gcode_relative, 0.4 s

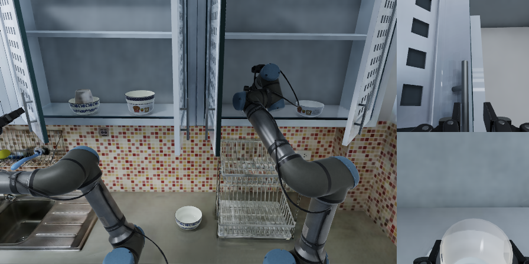R 620 -295 720, 87 -1 -50, -1 -100 0, 69. L 171 657 757, 1 -88 47, -100 -1 0, 28. Camera -774 10 1057, 93 -1 -37, -1 -100 0

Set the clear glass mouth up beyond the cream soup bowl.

T1 G91 G1 X-0.5 Y0.1 Z24.1 A0.0 B0.0 C0.0 S29.1
T2 G91 G1 X0.0 Y0.0 Z0.0 A0.0 B0.0 C0.0 S28.1
